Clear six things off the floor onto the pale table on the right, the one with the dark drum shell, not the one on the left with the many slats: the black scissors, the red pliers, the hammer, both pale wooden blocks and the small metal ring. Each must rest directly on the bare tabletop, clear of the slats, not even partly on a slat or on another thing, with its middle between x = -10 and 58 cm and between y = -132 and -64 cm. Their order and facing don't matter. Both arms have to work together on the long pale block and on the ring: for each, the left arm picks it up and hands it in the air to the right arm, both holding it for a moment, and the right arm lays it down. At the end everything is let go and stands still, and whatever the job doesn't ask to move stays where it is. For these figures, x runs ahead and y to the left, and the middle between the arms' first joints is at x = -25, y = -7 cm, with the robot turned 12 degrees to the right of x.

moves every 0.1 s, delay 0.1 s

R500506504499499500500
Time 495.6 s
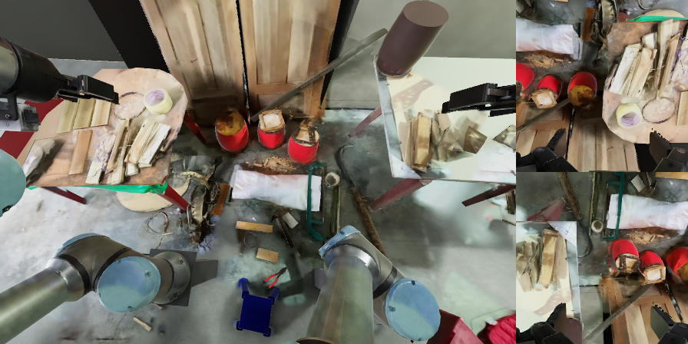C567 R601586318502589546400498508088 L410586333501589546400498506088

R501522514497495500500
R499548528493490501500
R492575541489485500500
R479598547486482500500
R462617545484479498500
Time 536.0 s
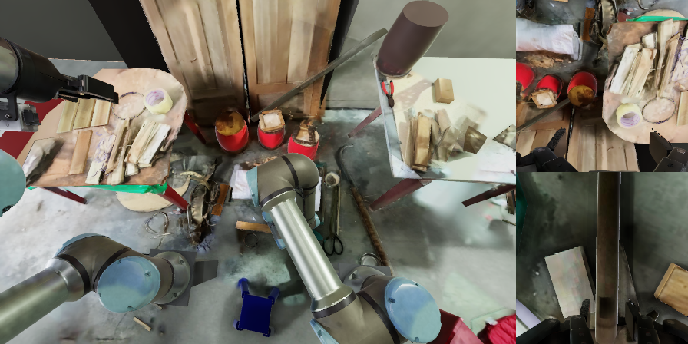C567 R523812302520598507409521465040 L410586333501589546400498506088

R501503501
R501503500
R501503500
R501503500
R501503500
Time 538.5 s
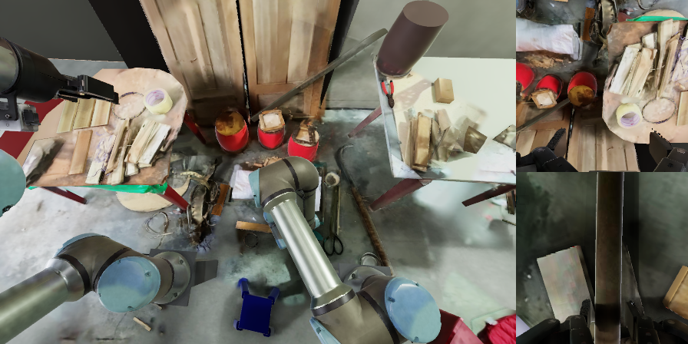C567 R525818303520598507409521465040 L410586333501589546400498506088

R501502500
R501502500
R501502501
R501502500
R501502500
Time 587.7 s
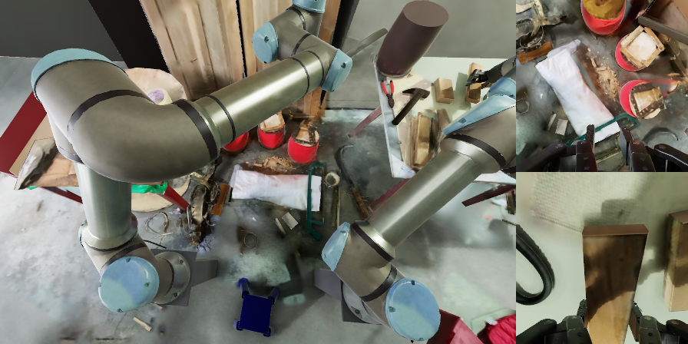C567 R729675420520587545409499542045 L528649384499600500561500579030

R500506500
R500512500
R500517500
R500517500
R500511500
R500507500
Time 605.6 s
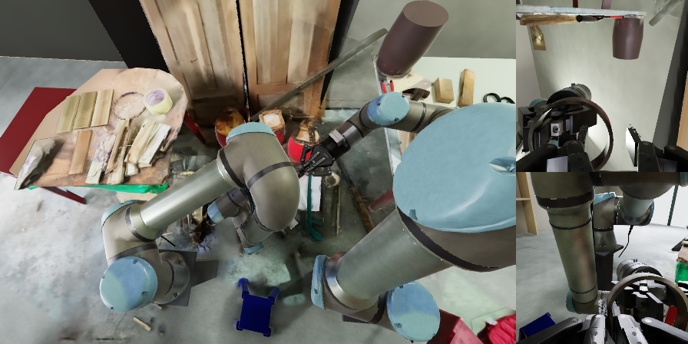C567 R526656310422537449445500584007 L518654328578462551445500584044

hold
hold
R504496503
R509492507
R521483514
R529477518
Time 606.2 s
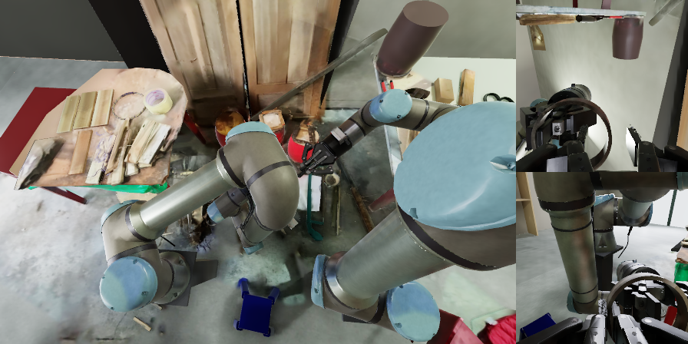C567 R528654312422537449445500584007 L518654328577462551445500584044

R539470521502500497493
R544467521503499495493
R550464518507499491493
R551464514509498488493
R553464509511498485493
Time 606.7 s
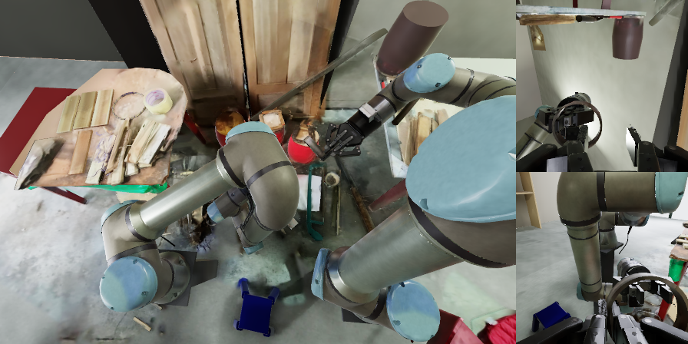C567 R544642320425543450445500583007 L518654328578462551445500584044

R553464508511497484493
R554464505511497484493
R553464503511497485493
R554465500511498485493
R554465498512498485493
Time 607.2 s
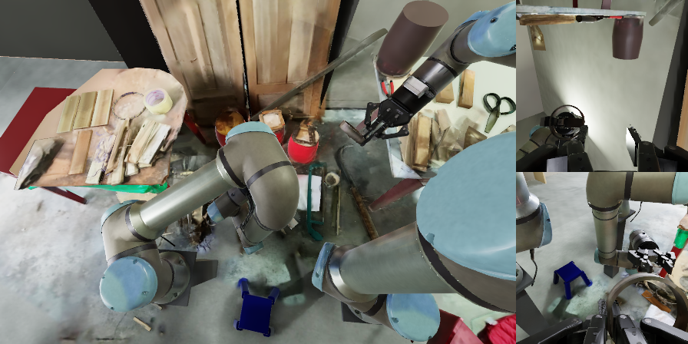C567 R571625323442569457441500581007 L518654328578462551445500584044

R554465497512497485493
R554465496512497485493
R554465495512497485493
R554464494512498485493
R553464493512497485493
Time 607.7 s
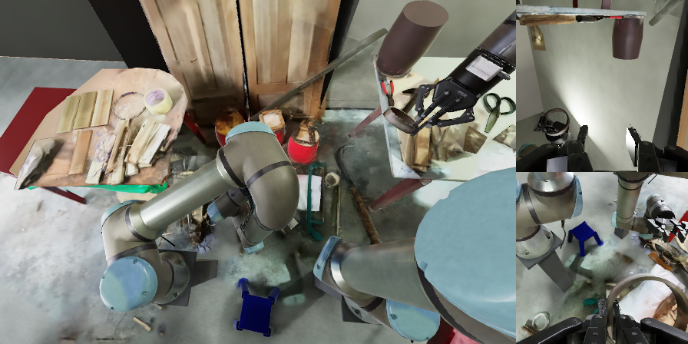C567 R596609321462587470438500578007 L518654328578462551445500584044

R553464492512498485493
R553464491512497486493
R553463491513498486493
R553462491513497486493
R552462490513498485493
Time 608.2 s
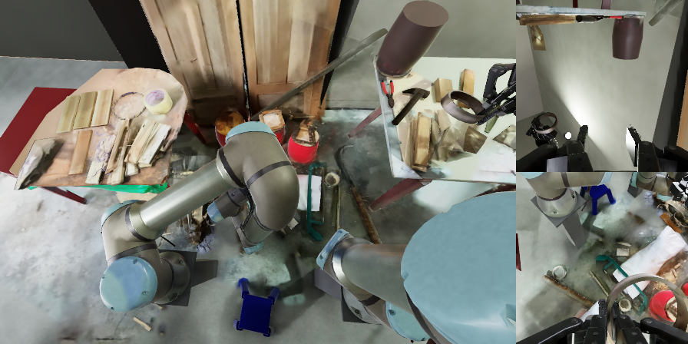C567 R620593317484598487434499575007 L518654328578462551445500584044

R549463490512497486493
R545465490511498487493
R537471492509498490493
R530476494508499492493
R516486497505499496493
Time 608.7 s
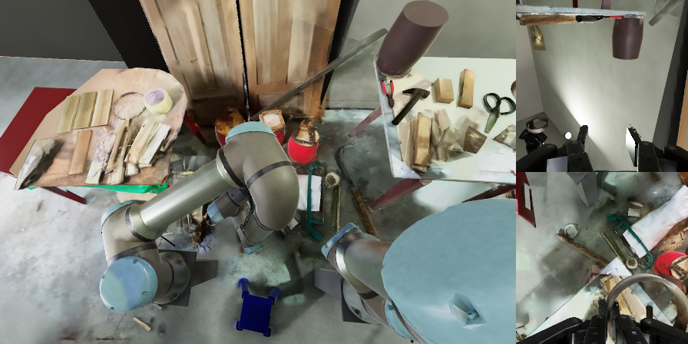C567 R639579314502600503432500573007 L518654328578462551445500584044

R506492498502499498493
R500498499
hold
R507504503500501500493
R527517511500502500493
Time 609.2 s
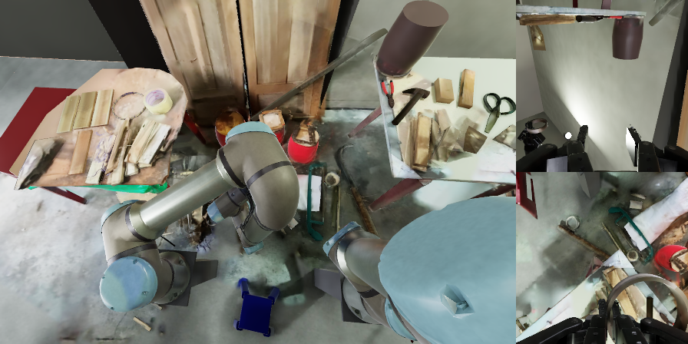C567 R643576313506600506431499572007 L518654328578462551445500584044

R555537521499505500493
R581560528498506501493
R599582529498508502493
R609602525498509503493
R571570513499506502493
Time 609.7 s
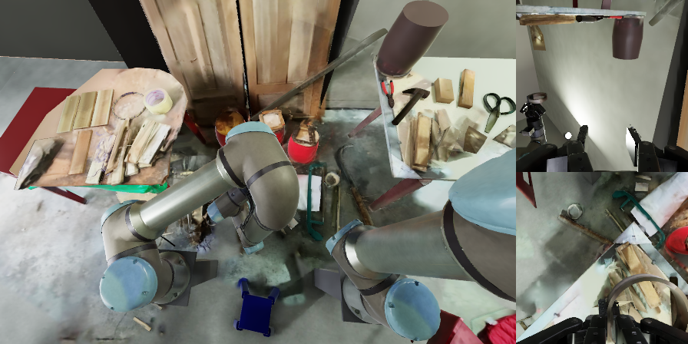C567 R674600323504600504437499578007 L518654328578462551445500584044

R569579507499507502493
R574595502499507501493
R564586501499507502493
R554585494498506502493
R550590489499507502493
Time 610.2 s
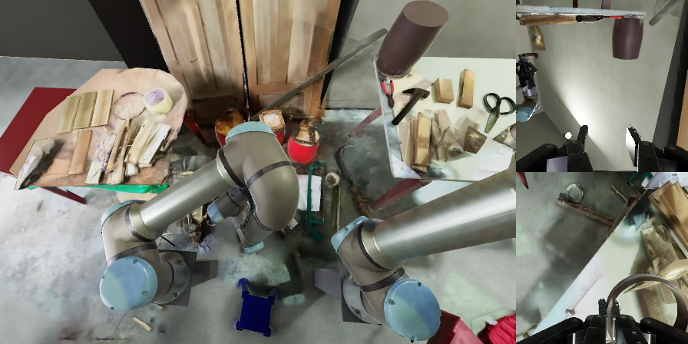C567 R705638326502600502446499584007 L518654328578462551445500584044

R559613484498508502493
R540588484499506501493
R523557489499503501493
R510524494
R502506498
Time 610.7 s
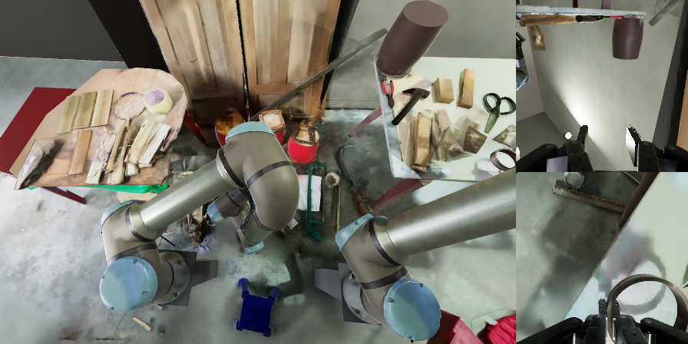C567 R724675320499600500454499589007 L518654328578462551445500584044

hold
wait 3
R501505500
R501511500
R500517500
R499518500
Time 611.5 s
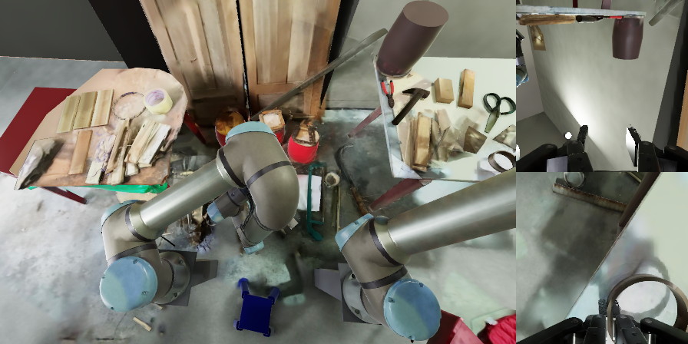C567 R725678320500600500454499589007 L518654328578462551445500584044

R499514500
R499510500
R499506500500500500519
R499504500500500500519
R500502500500500500519
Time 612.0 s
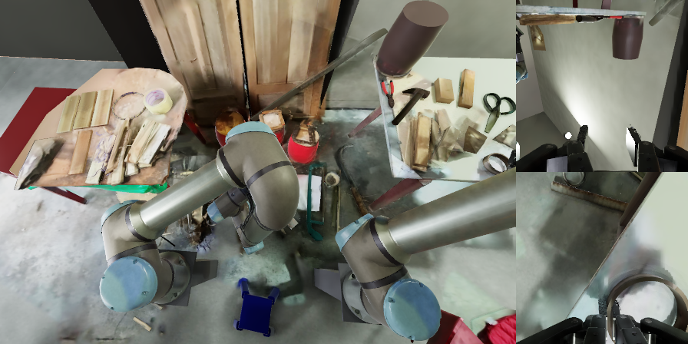C567 R725683320500600500454499589012 L518654328578462551445500584044

R500501500500500500509
R500494500
R500488500
R499471500
R500460500
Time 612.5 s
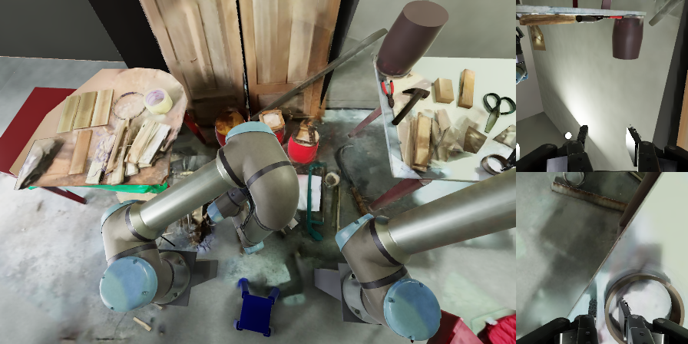C567 R725682320500600500454499589026 L518654328578462551445500584044

R500448500500500500540
R500445500500500500540
R500445500500500500540
R500449500500500500540
R501462501500500500527
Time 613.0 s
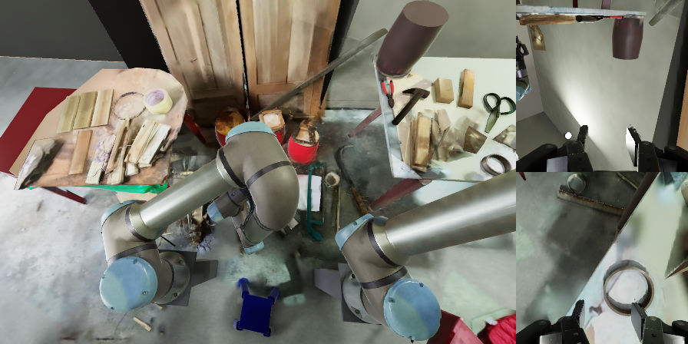C567 R724658320499600500454499589059 L518654328578462551445500584044

R501473501500500500514
R500488500
R499495500
hold
hold
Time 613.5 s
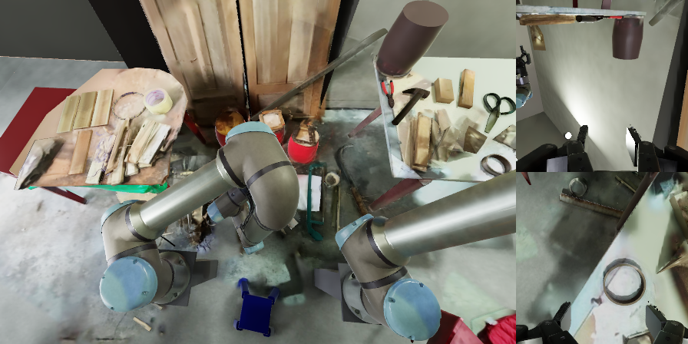C567 R725650320499600500454499589079 L518654328578462551445500584044

hold
hold
hold
hold
hold
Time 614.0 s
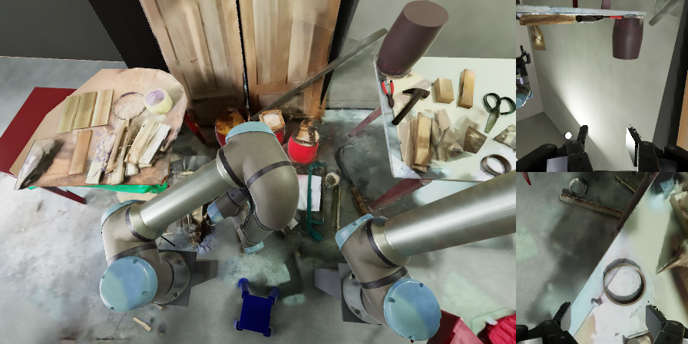C567 R725650320499600500454499589079 L518654328578462551445500584044

hold
hold
hold
hold
hold
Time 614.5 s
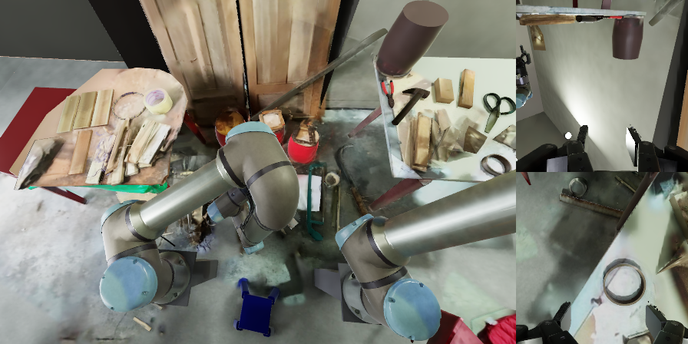C567 R725650320499600500454499589079 L518654328578462551445500584044

done
